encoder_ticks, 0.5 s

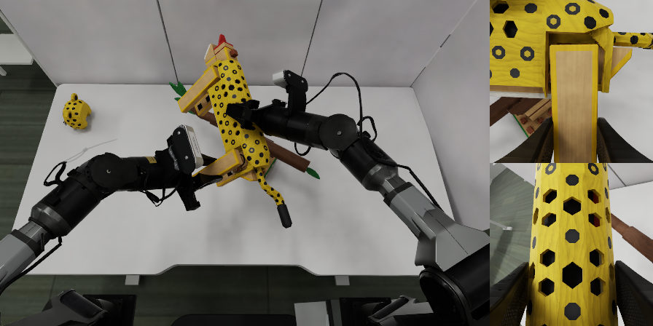R joints 28 95 -75 59 29 -18, 382 -2 308, 50 75 -43, 32 -63 -71, 62. L joints -27 73 -54 -48 39 76, 266 58 271, 33 -72 -61, -93 -34 -12, 31. Camera 4 -2 856, 43 -1 -90, 2 -100 2
2367,3124,1200,2721,2375,1847,62,1738,2884,1430,1499,2496,2915,31

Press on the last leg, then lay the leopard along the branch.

2367,3124,1200,2721,2375,1847,21,1735,2889,1431,1483,2484,2931,0
